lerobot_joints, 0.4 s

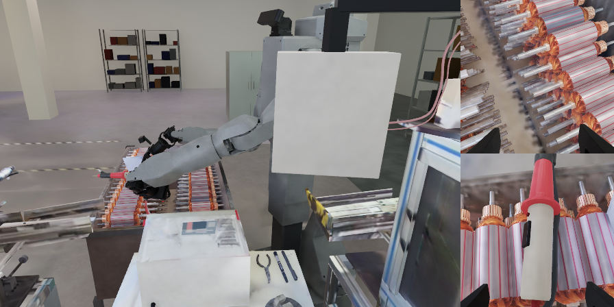R joints -10 -5 2 91 -29 -50 -33, 687 -284 164, 69 -22 -69, -32 -95 -2, 67. L joints 62 17 -86 -35 33 -27 89, 642 45 138, -49 -59 -64, -80 60 6, 53. Camera 765 1237 747, -32 -88 -34, -94 34 0
{"right_j1.pos": -10.1, "right_j2.pos": -5.4, "right_j3.pos": 1.5, "right_j4.pos": 90.5, "right_j5.pos": -28.8, "right_j6.pos": -49.9, "right_j7.pos": -32.5, "right_grip.pos": 74, "left_j1.pos": 62.4, "left_j2.pos": 17.1, "left_j3.pos": -85.6, "left_j4.pos": -34.8, "left_j5.pos": 32.8, "left_j6.pos": -26.7, "left_j7.pos": 88.8, "left_grip.pos": 59}

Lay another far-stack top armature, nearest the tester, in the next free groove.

{"right_j1.pos": -10.1, "right_j2.pos": -5.4, "right_j3.pos": 1.5, "right_j4.pos": 90.5, "right_j5.pos": -28.8, "right_j6.pos": -49.9, "right_j7.pos": -32.5, "right_grip.pos": 76, "left_j1.pos": 63.0, "left_j2.pos": 15.3, "left_j3.pos": -86.0, "left_j4.pos": -26.9, "left_j5.pos": 38.2, "left_j6.pos": -16.8, "left_j7.pos": 83.8, "left_grip.pos": 59}
